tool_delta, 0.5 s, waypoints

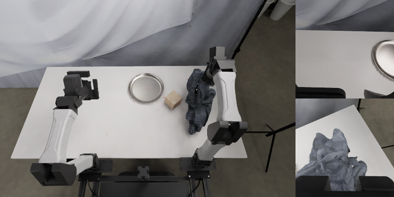R 311 698 475, 25 85 47, 89 -1 -46, 8. L -314 718 428, -1 64 77, 100 0 1, 73. Camera 975, -1 88 48, 100 1 0

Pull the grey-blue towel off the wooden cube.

R501539518501496497492 L500500500500500500501
